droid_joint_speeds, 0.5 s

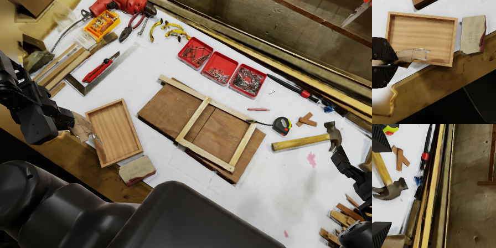R joints 5 -14 -22 -139 12 75 48, 477 -354 135, 78 19 -59, 23 -97 0, 108. L joints 98 39 96 -145 0 -24 -83, 111 421 187, 0 1 -100, -87 50 0, 9. Camera 132 38 771, 24 14 -96, 50 -87 0

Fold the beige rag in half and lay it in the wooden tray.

[0.00, 0.00, 0.00, 0.00, 0.00, 0.00, 0.00, 0.00, 0.07, 0.10, 0.06, -0.03, -0.01, -0.08, 0.03, 1.00]
